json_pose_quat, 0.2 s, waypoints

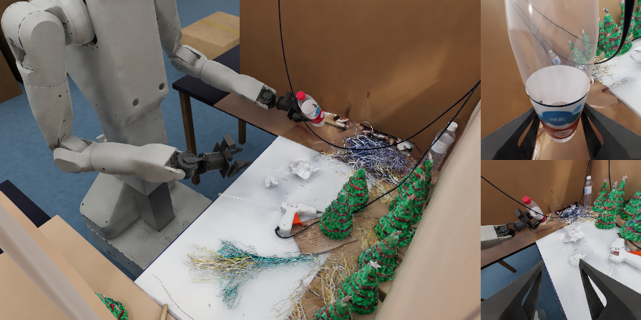R 490 53 145, 41 87 -26, 86 -47 -21, 58. L 543 473 96, 100 1 6, 5 -81 -58, 60. Base. Camera 958 -627 930, -41 59 -70, 82 58 0
{"right": {"position": [0.490, 0.053, 0.145], "rotation": [0.381, -0.714, -0.348, -0.473], "gripper": 0.058}, "left": {"position": [0.543, 0.473, 0.096], "rotation": [0.228, -0.654, 0.207, -0.691], "gripper": 0.060}, "base": [0.000, 0.000, 0.000]}

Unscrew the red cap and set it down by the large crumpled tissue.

{"right": {"position": [0.484, 0.050, 0.161], "rotation": [0.418, -0.684, -0.351, -0.484], "gripper": 0.057}, "left": {"position": [0.499, 0.461, 0.090], "rotation": [0.239, -0.633, 0.307, -0.669], "gripper": 0.019}, "base": [0.000, 0.000, -0.001]}
